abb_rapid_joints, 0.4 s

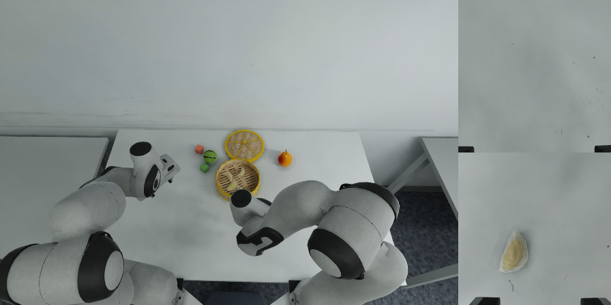R joints 27 2 18 -160 -14 158 -9, 257 -41 98, 2 -9 -100, 93 37 -2, 51. L joints -11 -20 13 -159 7 139 -4, 372 313 212, 0 0 -100, 72 -69 0, 78. Camera -115 1 1185, 56 3 -83, 2 -100 -2
T_ROB_R: MoveAbsJ [26.9,2.0,17.9,-159.9,-14.0,158.0,-8.9], vmax, fine, tool0;
T_ROB_R: g_MoveTo 51.3;
T_ROB_L: MoveAbsJ [-10.7,-20.1,13.3,-159.1,6.7,139.4,-4.3], vmax, fine, tool0;
T_ROB_L: g_MoveTo 78.0;

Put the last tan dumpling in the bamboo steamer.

T_ROB_R: MoveAbsJ [28.5,-0.7,19.4,-162.9,-10.7,159.1,-4.7], vmax, fine, tool0;
T_ROB_R: g_MoveTo 52.4;
